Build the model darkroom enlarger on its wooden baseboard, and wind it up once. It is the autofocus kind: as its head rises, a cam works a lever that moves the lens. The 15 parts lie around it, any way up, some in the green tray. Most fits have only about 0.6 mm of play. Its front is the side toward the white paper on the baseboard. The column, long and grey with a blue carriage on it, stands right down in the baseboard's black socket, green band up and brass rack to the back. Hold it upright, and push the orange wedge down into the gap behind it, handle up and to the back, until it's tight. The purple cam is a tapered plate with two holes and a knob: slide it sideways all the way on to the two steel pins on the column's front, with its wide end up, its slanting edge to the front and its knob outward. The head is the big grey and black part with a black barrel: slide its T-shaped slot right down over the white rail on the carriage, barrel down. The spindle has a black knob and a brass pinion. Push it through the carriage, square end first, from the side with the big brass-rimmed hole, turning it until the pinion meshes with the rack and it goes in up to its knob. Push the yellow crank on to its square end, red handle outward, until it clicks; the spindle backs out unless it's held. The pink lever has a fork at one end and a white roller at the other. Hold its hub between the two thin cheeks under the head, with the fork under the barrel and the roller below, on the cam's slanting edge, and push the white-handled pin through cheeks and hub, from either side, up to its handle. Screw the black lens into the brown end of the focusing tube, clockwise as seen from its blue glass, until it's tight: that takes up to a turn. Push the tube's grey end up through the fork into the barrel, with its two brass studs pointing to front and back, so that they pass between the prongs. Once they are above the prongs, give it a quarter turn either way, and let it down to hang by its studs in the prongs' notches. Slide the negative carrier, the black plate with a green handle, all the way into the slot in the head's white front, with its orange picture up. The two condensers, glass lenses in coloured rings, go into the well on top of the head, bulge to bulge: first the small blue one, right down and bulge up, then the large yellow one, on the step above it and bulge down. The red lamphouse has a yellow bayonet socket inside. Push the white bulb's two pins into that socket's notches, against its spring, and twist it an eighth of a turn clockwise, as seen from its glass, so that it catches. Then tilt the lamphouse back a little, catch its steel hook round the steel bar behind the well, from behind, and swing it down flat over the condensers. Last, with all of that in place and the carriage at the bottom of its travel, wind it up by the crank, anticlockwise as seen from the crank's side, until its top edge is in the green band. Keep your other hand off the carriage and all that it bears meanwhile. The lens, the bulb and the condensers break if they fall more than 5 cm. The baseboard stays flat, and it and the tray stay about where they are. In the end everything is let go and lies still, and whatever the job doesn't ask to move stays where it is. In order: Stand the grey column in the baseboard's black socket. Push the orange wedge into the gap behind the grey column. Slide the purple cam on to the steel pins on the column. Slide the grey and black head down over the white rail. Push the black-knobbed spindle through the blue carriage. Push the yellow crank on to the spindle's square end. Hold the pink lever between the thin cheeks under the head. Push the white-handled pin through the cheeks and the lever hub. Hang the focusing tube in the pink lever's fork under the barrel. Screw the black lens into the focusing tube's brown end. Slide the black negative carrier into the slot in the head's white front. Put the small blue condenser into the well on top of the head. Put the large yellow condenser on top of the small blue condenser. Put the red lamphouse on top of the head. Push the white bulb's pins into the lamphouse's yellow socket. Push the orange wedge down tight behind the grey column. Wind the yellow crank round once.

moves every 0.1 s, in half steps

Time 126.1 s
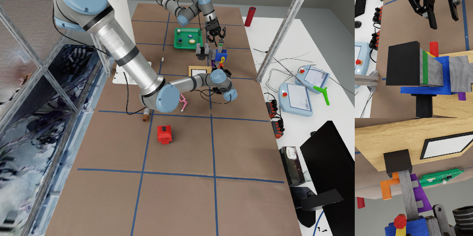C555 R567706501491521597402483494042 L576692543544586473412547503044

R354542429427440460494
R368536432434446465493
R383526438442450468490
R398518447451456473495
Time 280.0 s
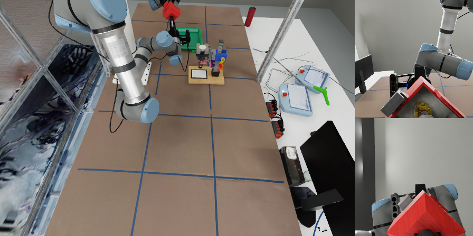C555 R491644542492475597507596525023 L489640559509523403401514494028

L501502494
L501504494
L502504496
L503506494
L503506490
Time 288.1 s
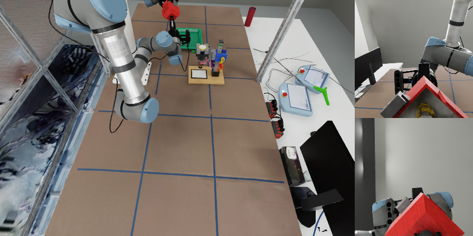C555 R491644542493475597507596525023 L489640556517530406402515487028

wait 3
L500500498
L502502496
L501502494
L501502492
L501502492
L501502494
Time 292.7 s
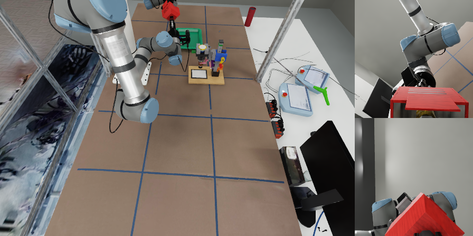C555 R491644542493475597507597525023 L489641554517527405434575509028

L500496504
L500498504
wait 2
L502498502500500500514
L502498502500500500509
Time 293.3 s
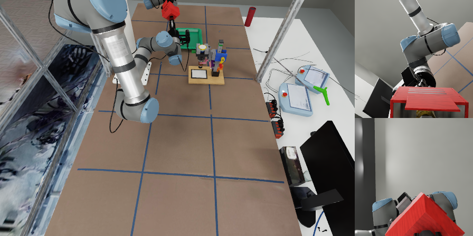C555 R490644542492475597507596526023 L489641554517526405434575509028

L502498502500500500509
L502498502500500500509
hold
hold
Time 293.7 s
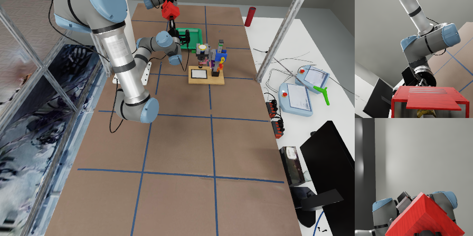C555 R490644542492475597507596525023 L489641554517527405434575509037

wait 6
L497500506
L495498513
L491492531
L489486547
L487482562
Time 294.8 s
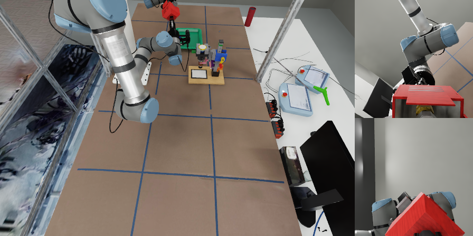C555 R491644542492475597507597525023 L488640557517527405434575509037

L485480570
L487480564
L490484553
L494488535
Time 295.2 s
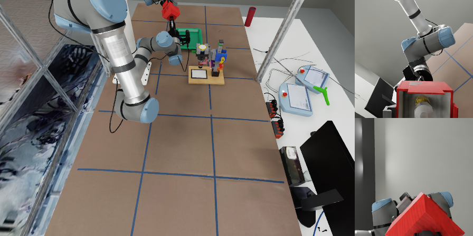C555 R491644542492475597507597525023 L487638565517527405434575509037

L496492521
L497494510
L499496506
L498498502
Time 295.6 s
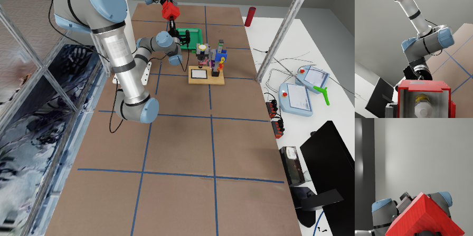C555 R491644542492475597507597525023 L486637567517527405434575509037

hold
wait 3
L503506506498498504500
L505512513499494508500
L515530531496488519500
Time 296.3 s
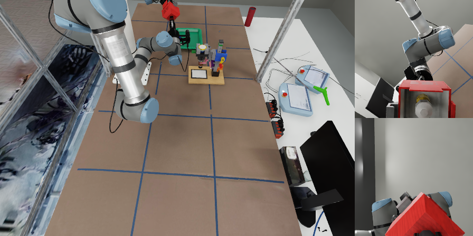C555 R491644542492475597507596525023 L487637568517526405433574508037

L523550546495482529500
R510498501496496502490 L541582564491470547500
R520498502494492505490 L555608579487462562500
R550500499481480512490 L573638579484452574500
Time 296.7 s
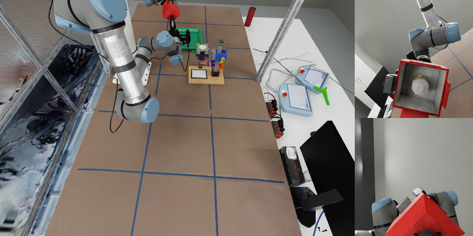C555 R491644542491476597505597524023 L491646574523526406421561498037

R578502496468470522490 L585660577481446585500
R601504487450458538490 L593674560481444587500
R616508479433450549490 L597682546479444587500
R606510472418448563490 L591670526482450578500
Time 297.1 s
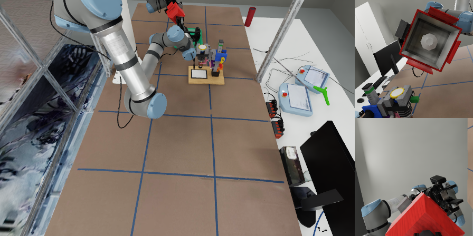C555 R502645542477491597490599507023 L501665582534529411408530475037

R593512470407446570490 L583654509483456568500
R569512468397452573490 L566620501487468552500
R551512470389456572490 L550590495490476537500
R547514469380464561490 L534558494494484523500
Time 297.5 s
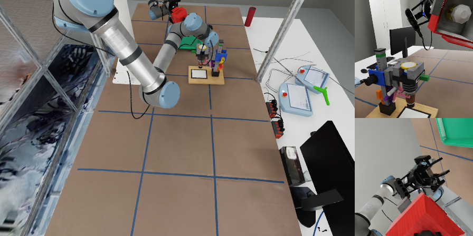C555 R510646539454518587464586463023 L510681583540533414409506460037

R547514467373472550490 L522534496498490514500
R568514462367484531490 L512518499499496508500
R588512456363494515490 L508510499
R616512453363510495490 L504506500
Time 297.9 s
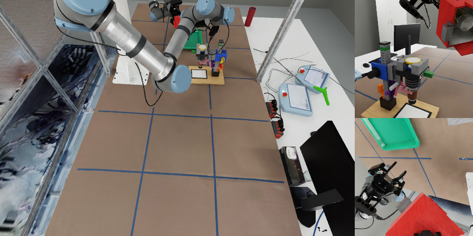C555 R516648535440551562459547422023 L511684582541534415410501457037

R633510449363522481490 L504504500
R648510452370536466490 L502504500
R656508457374546455490
R649508466386550450490
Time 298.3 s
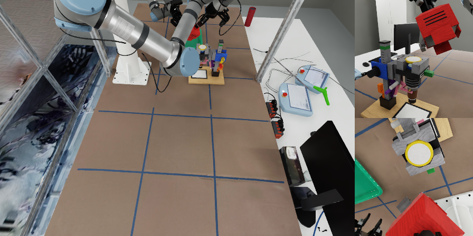C555 R530650530449579533454508411023 L512684582540534415410501457037

R636506473398552447490
R611510484418546451490
R586514493437540457490
R560524498458528468490
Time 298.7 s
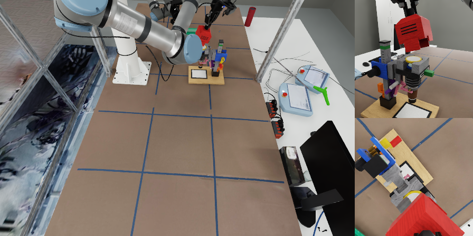C555 R546652526474596503435484426023 L512684582540535415410501457037

R538534500474520479490
R522534502487512487490
R512534501493506493490
R506524501
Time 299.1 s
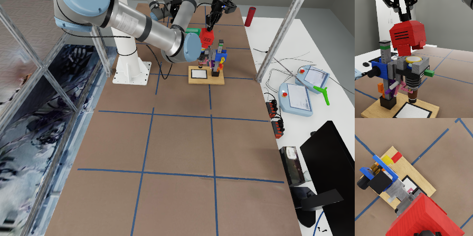C555 R550655527481598497429484431023 L512684582540535415410501457037

R502520498
R500514498
R500508498
R500506498
